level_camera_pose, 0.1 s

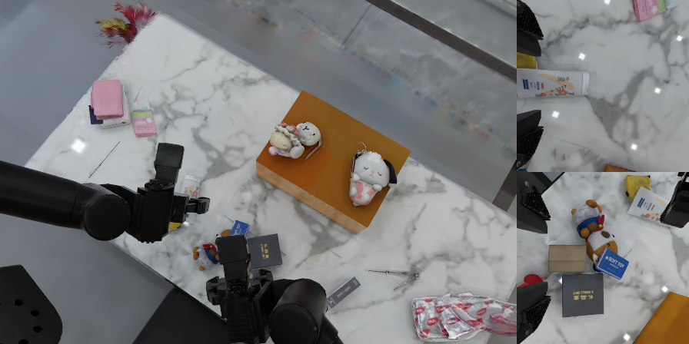R -40 1009 64, -6 94 33, 99 1 16, 58. L -174 1032 243, 6 94 34, 98 0 -17, 63. Camera 1122, 0 96 28, 100 0 0
R490752266494594533599501516058 L456758311506594534598500483063

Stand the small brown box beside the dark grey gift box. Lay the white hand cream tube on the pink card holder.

L457763313506594533599500483062
